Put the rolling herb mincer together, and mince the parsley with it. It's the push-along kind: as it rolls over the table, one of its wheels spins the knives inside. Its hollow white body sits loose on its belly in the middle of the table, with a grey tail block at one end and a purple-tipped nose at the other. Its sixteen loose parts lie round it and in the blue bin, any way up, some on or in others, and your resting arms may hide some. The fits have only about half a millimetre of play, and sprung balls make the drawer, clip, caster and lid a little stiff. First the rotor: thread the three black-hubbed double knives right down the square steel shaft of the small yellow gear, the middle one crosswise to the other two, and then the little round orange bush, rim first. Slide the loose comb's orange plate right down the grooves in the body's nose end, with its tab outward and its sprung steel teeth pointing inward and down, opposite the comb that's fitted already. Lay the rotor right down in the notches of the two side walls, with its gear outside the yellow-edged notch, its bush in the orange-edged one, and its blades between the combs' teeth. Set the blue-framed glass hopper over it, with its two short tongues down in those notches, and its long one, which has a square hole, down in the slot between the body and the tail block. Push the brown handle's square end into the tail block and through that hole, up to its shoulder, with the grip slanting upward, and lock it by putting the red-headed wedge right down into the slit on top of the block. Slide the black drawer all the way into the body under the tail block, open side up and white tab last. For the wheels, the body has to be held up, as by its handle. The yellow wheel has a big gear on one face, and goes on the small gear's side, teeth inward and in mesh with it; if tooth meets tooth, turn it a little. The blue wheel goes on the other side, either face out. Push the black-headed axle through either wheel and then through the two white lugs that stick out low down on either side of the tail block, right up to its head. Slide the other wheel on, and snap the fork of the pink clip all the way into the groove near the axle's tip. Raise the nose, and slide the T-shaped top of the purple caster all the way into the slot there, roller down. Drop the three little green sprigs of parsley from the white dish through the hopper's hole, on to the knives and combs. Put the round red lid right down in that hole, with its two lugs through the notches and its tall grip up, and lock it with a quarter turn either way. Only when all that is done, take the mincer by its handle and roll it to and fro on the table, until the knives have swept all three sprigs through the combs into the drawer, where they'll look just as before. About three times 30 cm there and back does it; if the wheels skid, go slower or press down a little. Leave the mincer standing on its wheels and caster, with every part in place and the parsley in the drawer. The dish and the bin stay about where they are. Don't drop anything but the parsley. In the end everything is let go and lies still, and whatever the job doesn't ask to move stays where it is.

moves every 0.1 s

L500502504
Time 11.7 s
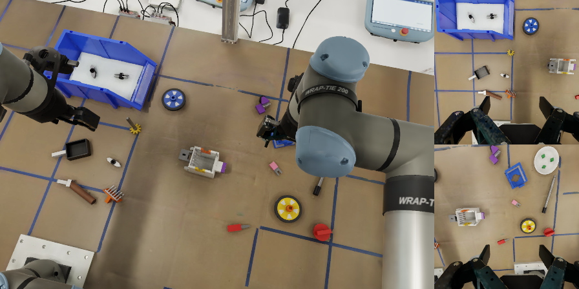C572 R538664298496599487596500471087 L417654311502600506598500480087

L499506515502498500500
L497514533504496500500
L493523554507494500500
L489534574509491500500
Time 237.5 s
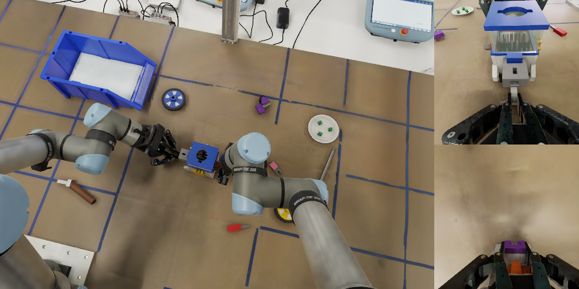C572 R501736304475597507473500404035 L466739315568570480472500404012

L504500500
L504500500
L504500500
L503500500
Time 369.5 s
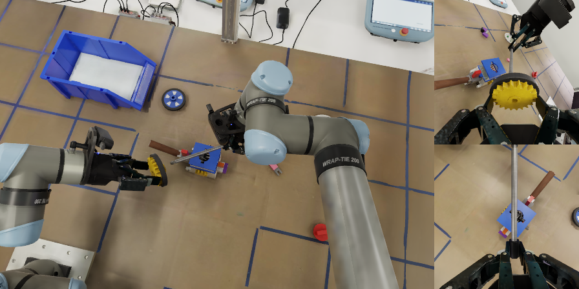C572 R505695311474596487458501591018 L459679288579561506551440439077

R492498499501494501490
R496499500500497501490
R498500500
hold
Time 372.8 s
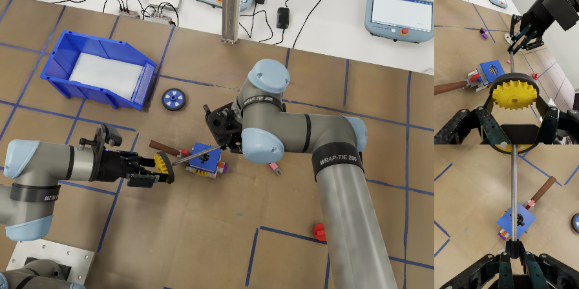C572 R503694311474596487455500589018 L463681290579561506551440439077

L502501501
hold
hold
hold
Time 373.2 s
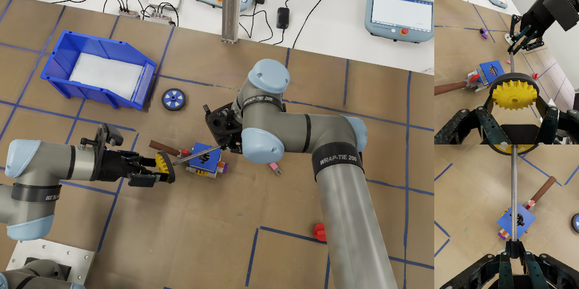C572 R503694311474596487455500589018 L464681290579561506551440439077

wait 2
L504501502
L508503504
L512504506
L515505507
L517505508
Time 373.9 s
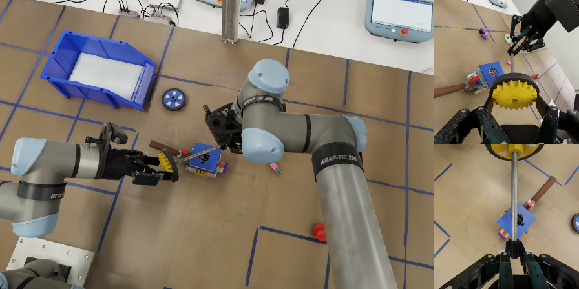C572 R503694311474596487455500589018 L466682292579561506551440439077

L518505508
L518506509
L518506509
L518506509
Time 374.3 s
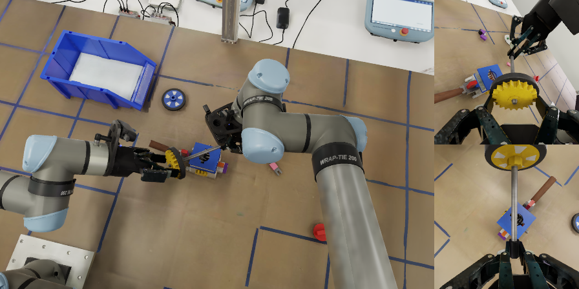C572 R503694311474596487455500589018 L471683294579561506551440439077

L518506509
L518506508
L518506508
L518506508
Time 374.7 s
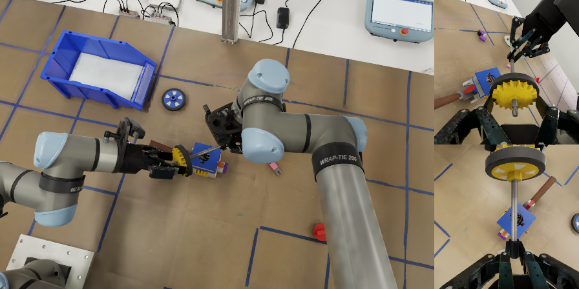C572 R503694311474596487455500589018 L475685296579561506551440439077

L518506509
L518506509
L518506509
L517506509
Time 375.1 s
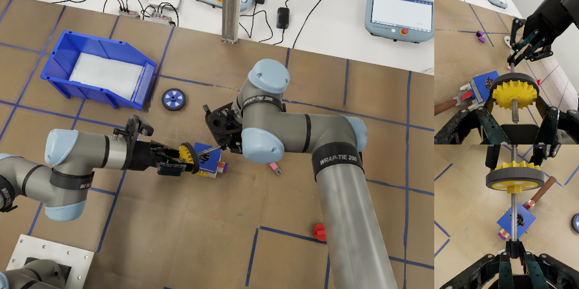C572 R503694311474596487455500589019 L479686298579561506551440439077

L517506509
L517506509
L518506508
L514504506
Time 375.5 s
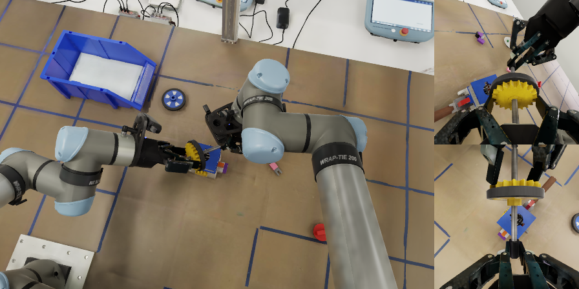C572 R503694311474596487455500589019 L483688300579561506551440439077

L513504506
L513504506
L511504505
L511504505
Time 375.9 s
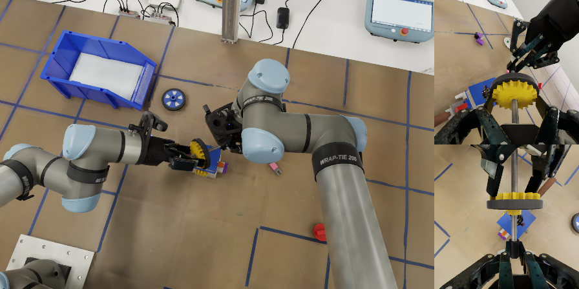C572 R503694311474596487455500589019 L486689302579561506551440439077

L511504505
L510504505
L509503504
L508503504
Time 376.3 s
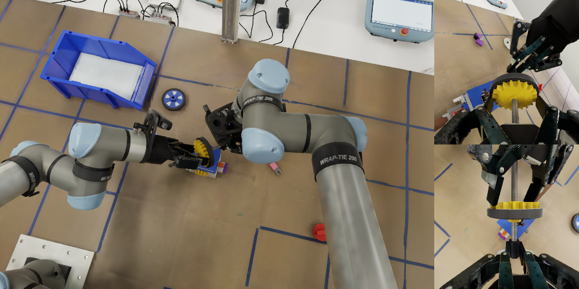C572 R503694311474596487455500589019 L489689303579561506551440439077

L508502504
L507502504
L507502504
L506502503
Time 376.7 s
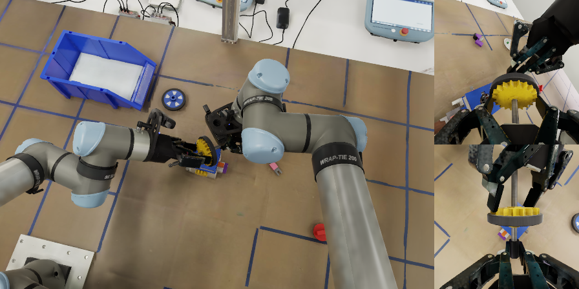C572 R503694311474596487455500589019 L491690304579561506551440439077

L505502502
L504502502
L504501502
L504501502
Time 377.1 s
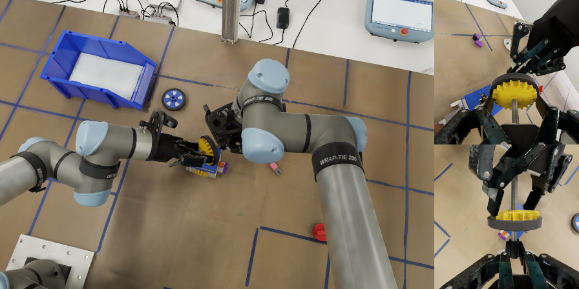C572 R503694311474596487455500589019 L492690304579561506551440439077

L504501502
L504501502
L504501502
L504501502
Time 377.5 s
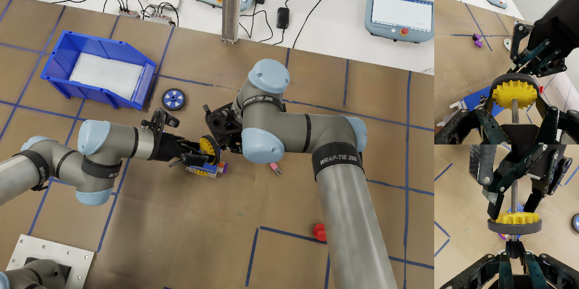C572 R503694311474596487455500589019 L493691305579561506551440439077

L504501502
L504501502
L503501501
L503501501
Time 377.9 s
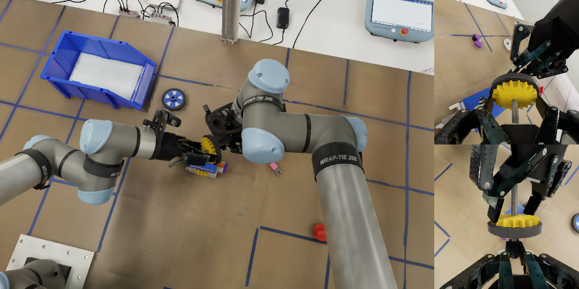C572 R503694311474596487455500589019 L494691305579561506551440439077

L503501501
L502501501
L502501501
L503501501
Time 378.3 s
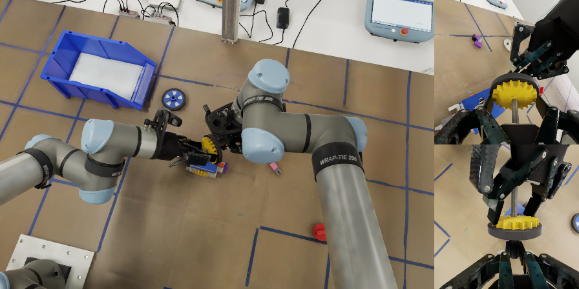C572 R503694311474596487455500589019 L494691306579561506551440439077

L502501501
hold
hold
hold
hold
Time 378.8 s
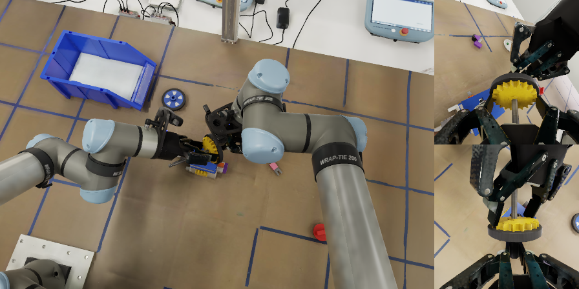C572 R503694311474596487455500589019 L495691306579561506551440439077

L500500500500500499514
L500500500500500499510
L500500500500500499510
L500500500500500499510
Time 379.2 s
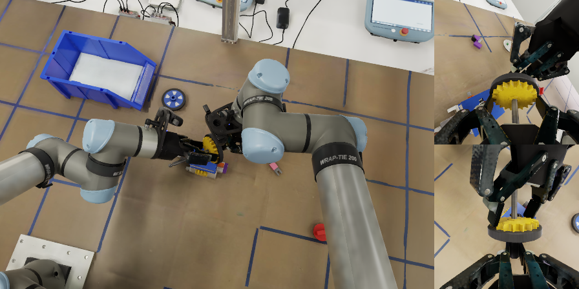C572 R503694311474596487455500589019 L495691306579561506551440438082

L500500499500500500510
hold
hold
hold
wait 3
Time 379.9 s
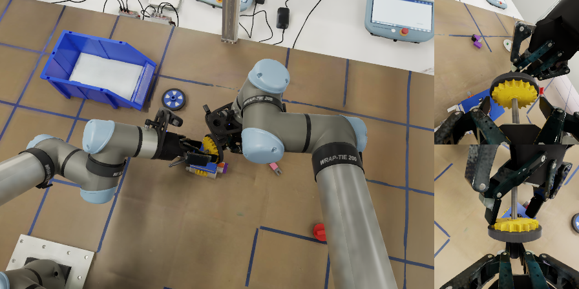C572 R503694311474596487455500589019 L495691306579561506551440439087

hold
L495496500
L490492500
L488491500
L485489500
L483488500
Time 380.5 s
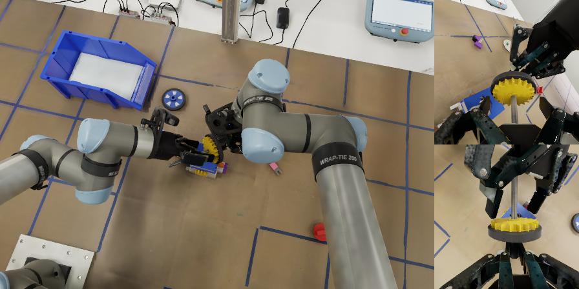C572 R503694311474596487455500589019 L492689305579561506551440439087

L484488500
L483487500
L483487499
L484488499
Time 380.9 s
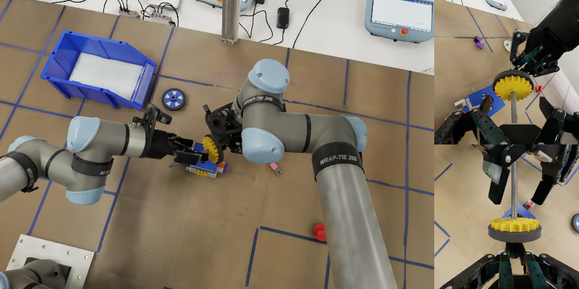C572 R503694311474596487455500589019 L488686305579561506551440439087

L488491500
L492495500
L496497500
L498499500
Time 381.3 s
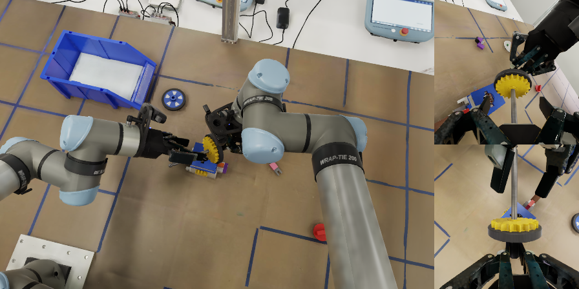C572 R503694311474596487455500589019 L486685305579561506551440439087

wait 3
R500501496
R501504486499504502490
R502508471498509504490
R502512453497515506490
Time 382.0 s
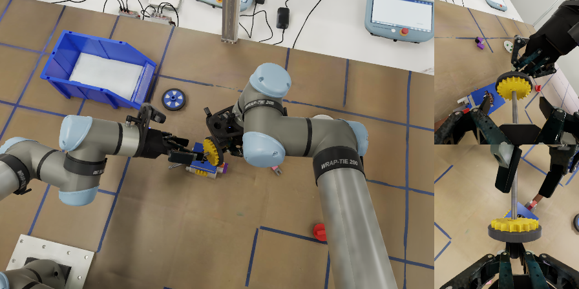C572 R503695308472595487457500591019 L486684305579561506551440439087

R501517435496521508490
R499522421494525510490
R495527411493527512490
R491531406493528513490
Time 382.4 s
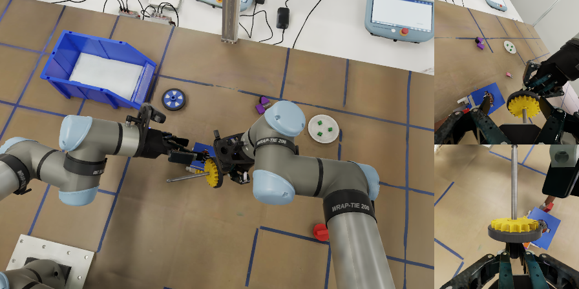C572 R503700291463592488475502597019 L486684305579561506551440439087

R487533407493528513490
R485532414493526512490
R485529427494522510490
R487523445495517508490
